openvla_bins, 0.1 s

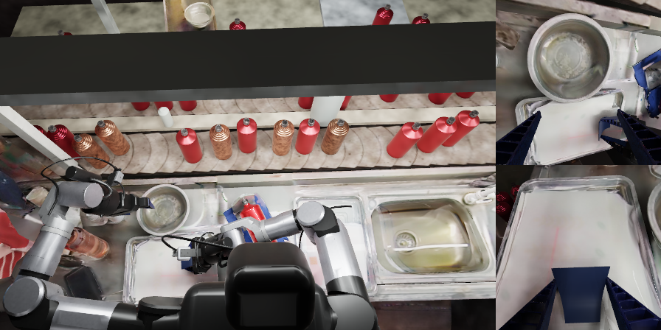R -225 348 1159, -70 39 60, -13 -89 43, 60. L -372 156 1092, 30 23 92, 94 -25 -24, 97. Camera 1258, -2 -42 -91

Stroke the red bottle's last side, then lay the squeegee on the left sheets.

128 129 130 128 128 128 48 128 128 128 128 128 128 243
